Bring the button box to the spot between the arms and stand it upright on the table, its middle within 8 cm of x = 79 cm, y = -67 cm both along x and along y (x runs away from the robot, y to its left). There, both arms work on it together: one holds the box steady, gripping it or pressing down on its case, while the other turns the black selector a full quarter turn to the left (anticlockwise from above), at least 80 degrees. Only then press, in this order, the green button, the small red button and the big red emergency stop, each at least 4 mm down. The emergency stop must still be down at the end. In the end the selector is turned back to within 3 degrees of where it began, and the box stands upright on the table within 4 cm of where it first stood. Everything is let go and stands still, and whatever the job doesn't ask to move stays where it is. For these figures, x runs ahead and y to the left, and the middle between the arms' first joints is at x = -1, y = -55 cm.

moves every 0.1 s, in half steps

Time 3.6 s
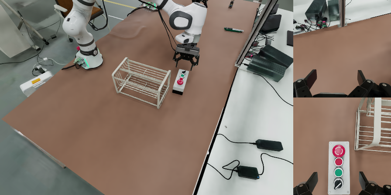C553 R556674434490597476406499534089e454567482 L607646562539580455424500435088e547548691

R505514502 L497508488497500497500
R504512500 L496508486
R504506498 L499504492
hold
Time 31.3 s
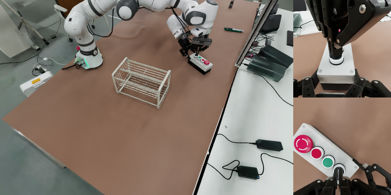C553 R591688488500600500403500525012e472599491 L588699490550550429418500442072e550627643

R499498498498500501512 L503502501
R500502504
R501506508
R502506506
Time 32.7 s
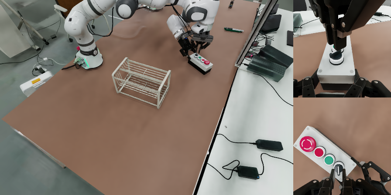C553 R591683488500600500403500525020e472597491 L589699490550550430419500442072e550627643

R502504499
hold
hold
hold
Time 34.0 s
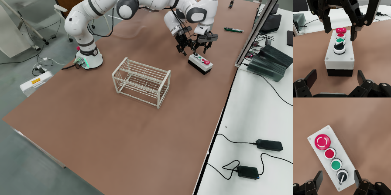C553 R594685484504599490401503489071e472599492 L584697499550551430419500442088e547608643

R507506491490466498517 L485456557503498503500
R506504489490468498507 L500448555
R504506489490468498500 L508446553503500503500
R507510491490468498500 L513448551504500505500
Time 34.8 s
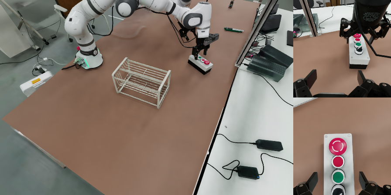C553 R597692480514597478418499443089e471596493 L589678523549559436421500439088e548576656

R502566499 L514448548506500504500
R503542501 L506466528
R503512503 L502470525501500502500
R501490502 L501470523502500504500
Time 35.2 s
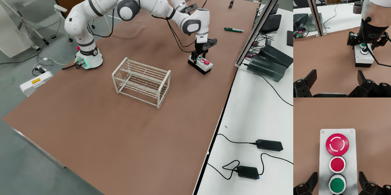C553 R597700480514597479418499442089e473600493 L592672530549562438421500438088e548569661

R498496501 L506462530
L505470515
R498502501502500499460 L498484512503500501500
R501500502502500499460 L495484509
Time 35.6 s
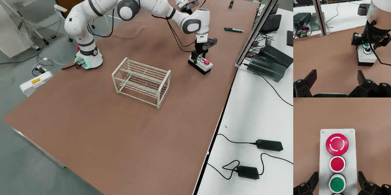C553 R597700480514597479418500442080e473600493 L593668534548563440422500438088e548565665

R498500501500500500460 L501474513
R500498500500500500460 L503474512
R500498500500500500460 L500482509501502502500
R500500500500500500460 L498482505
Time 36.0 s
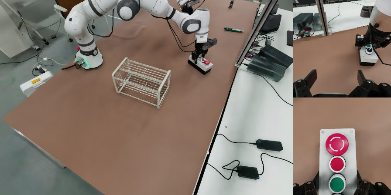C553 R597700480514597479418500442072e472600492 L595666537548564440422500437088e548563668

R500500500500500500460 L499480507
L497482508
L495486504
L496488500
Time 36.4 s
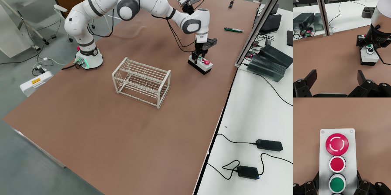C553 R597700480514597479418500442072e472600492 L595664539548565441422500437088e548561669

L496490495
L496490495
L496490495
L496490495
L497492497
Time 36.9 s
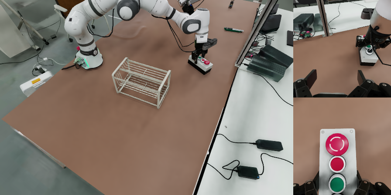C553 R597700480514597479418500442072e472600492 L595663538548564440422500438088e548561669

L497496499
hold
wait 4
R500474500500502500490
R500450500500506500490
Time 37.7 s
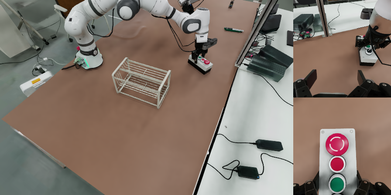C553 R597697480514597479418500443072e472598492 L595663538547564440422500438088e548561670

R484424483500518500490
R470422465498528501490
R455456447498530501490
R455486447499530498490
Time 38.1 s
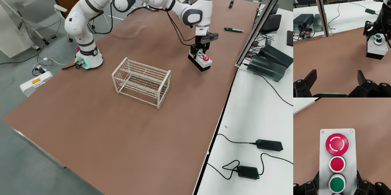C553 R590685472509597476408499461072e468588492 L595663538547564440422500438088e548561670

R465504459499524498490
R466500458499522498490
R461492456500528500490
R461496456500524500490
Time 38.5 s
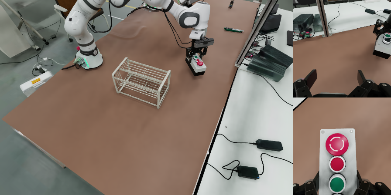C553 R582685463504597475402499479072e465582490 L595663538547564440422500438088e548561670

R463496455499522498490
R461498456499526498490
R462498458500524500490
R466496456500524500490
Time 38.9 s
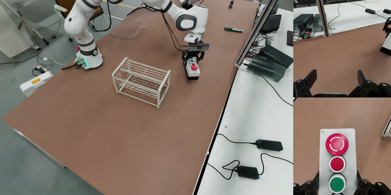C553 R574686453500597475400499498072e462577488 L595663538547564440422500438088e548561670

R463496455499528498490
R463496459500522500490
R462496458499522498490
R462498453499528498490
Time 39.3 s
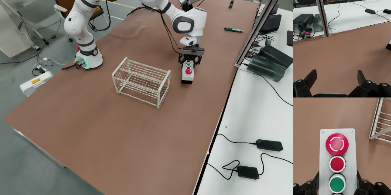C553 R565685444495597475401499517072e460574486 L595663538547564440422500438088e548561670

R464500457500522500490
R471516464500518500490
R476528471499518498490
R477536473499516498490
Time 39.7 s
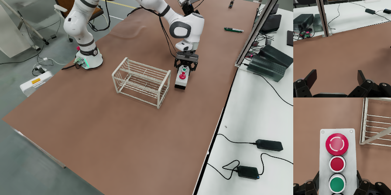C553 R559689438491597476405499530072e460573485 L595663538547564440422500438088e548561670

R489522481499510498490
R499516492
R504518500
R506524498
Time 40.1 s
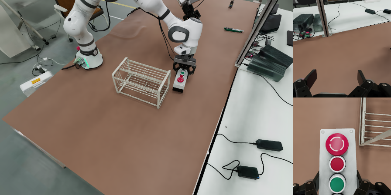C553 R557695435491597476406499534072e461575484 L595663538547564440422500438088e548561670

R505520496
R505512496
R504510498
R503512497
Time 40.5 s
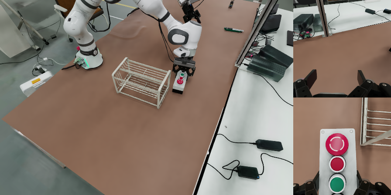C553 R557698435491597476406499534072e462577484 L595663538547564440422500438088e548561670

R503514497
R505512496
R506504498
R504502498
